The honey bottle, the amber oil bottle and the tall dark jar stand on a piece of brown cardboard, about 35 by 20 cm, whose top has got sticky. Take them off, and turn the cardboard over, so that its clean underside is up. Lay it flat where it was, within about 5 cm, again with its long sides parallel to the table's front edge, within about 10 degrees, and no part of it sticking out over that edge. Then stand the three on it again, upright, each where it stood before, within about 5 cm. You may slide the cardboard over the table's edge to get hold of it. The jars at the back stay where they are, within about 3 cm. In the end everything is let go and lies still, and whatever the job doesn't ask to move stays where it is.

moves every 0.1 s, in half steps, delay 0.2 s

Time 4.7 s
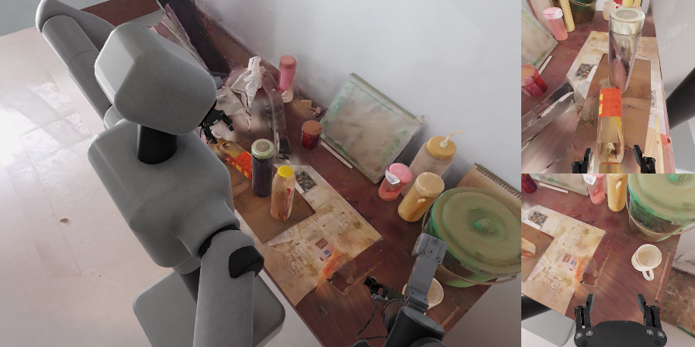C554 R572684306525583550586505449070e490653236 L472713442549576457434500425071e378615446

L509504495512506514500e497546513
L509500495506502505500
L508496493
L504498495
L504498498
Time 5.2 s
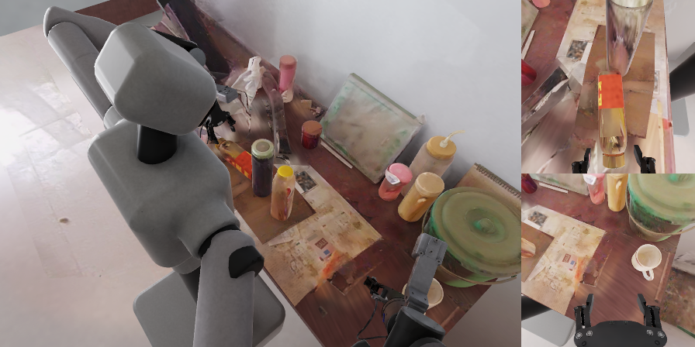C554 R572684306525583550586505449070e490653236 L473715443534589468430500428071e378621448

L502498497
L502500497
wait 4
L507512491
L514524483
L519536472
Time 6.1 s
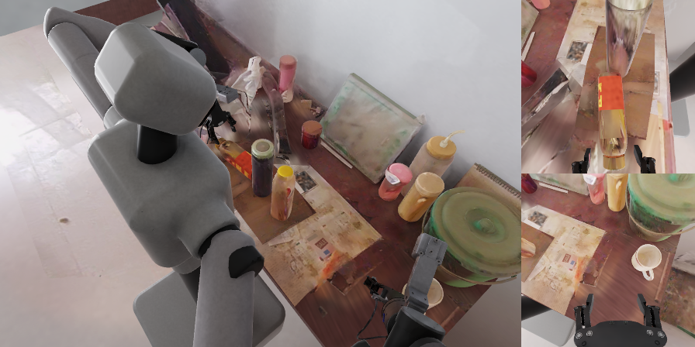C554 R572684306525583550586505449070e490653236 L473715443534589468430501428071e379623448

L522544472
L522546472
L520544475
L515538481
L512532484
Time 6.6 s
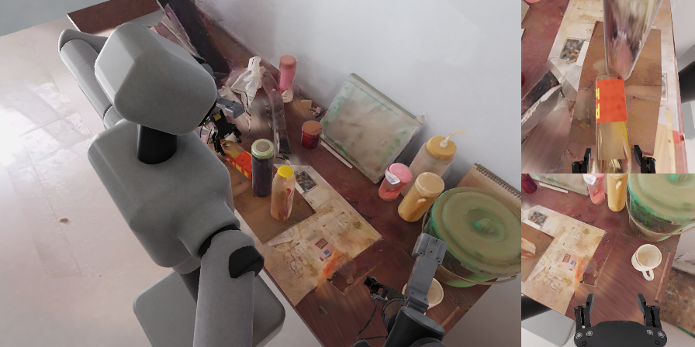C554 R572684306525583550586505449070e490653236 L478725438534589469430501429071e379637450

L506520489497500500471
L502508494497500500471
L502504501500500500482
L500504500500500500484
L500504500500498500484
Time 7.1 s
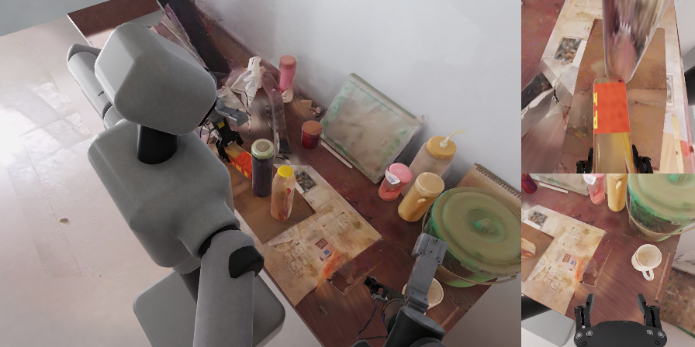C554 R572684306525583550586505449070e490653236 L480730435534588467430500429059e380647450

L500504500499498502484
L494486508500502500490
L489470514501504498490
L494468521508524486490
L502476514515544474490
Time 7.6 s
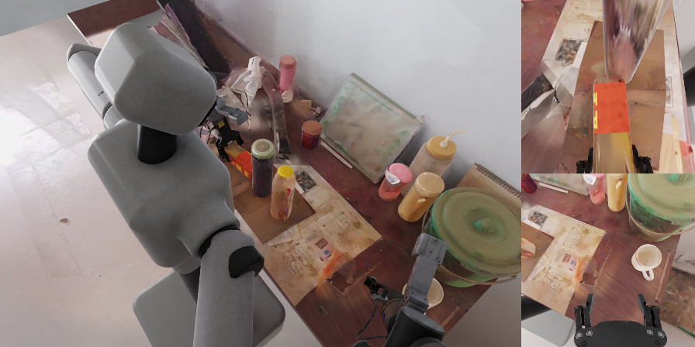C554 R572684306525583550586505449070e490653236 L480728435534588467430500429059e380645450

L502482514517548472490
L503482512515548471490
L507478511516548470490
L508476509518548471490
L511468509520546468490
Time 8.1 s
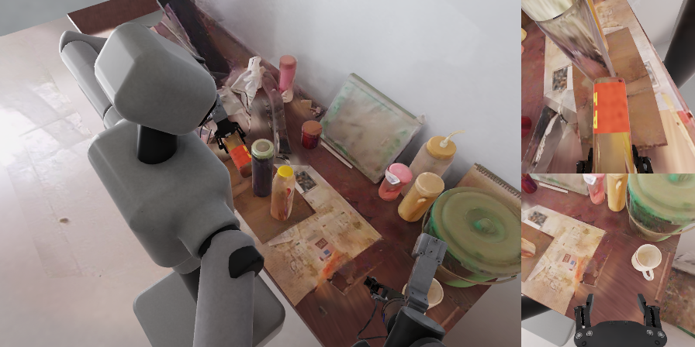C554 R572684306525583550586505449070e490653236 L481722438541583462411528464059e379637450

L520460510520546465490
L517460508522546466490
L522458507521544463490
L518460504523544465490
L519460505524542463490
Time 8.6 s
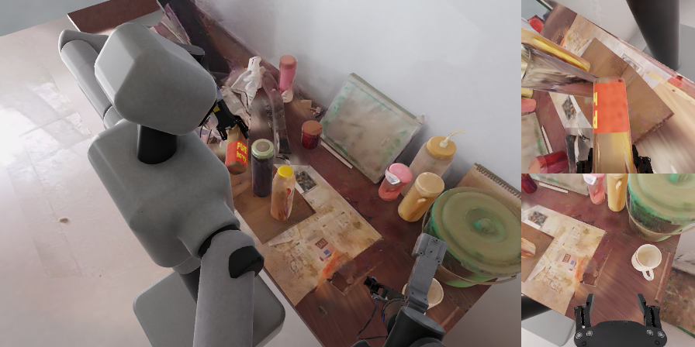C554 R572684306525583550586505449070e490653236 L484714439548577458418557512059e379637450

L518462504523542462490
L518464504523540462490
L520464503524540463490
L519462502524540463490
L522464502527538460490
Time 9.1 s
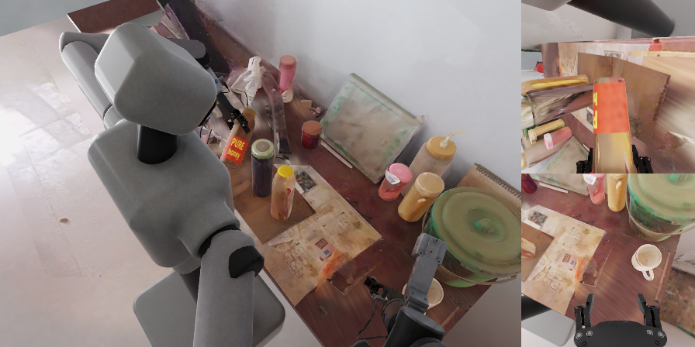C554 R572684306525583550586505449070e490653236 L488705440555570454455571554059e379638451

L519468502528536458490
L516470500527536460490
L513474500530534462490
L517474501531532461490
L514474498531534461490
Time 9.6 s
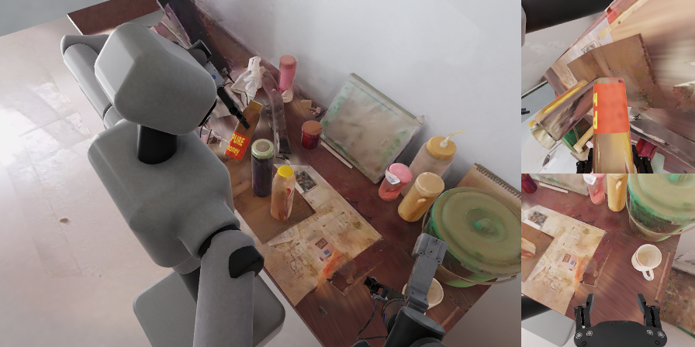C554 R572684306525583550586505449070e490653236 L493698440562561451504560580059e380640451

L513476500531532461490
L516478502532530459490
L513484503534528460490
L513486503531528461490
L509490502524520473490
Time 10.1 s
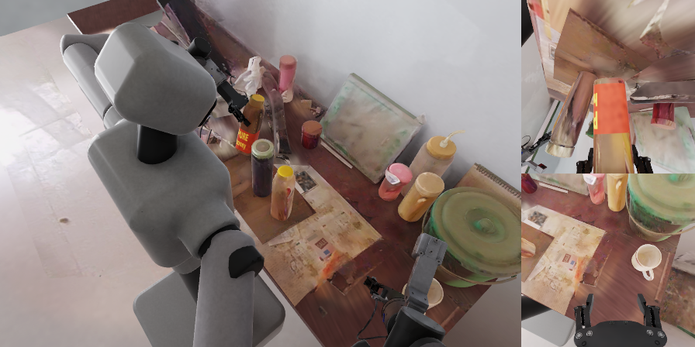C554 R572684306525583550586505449070e490653236 L497692440568552449546523586059e380639451

L509490502515512481490
L504492501507506491490
L502494501
L502496504
L502498504
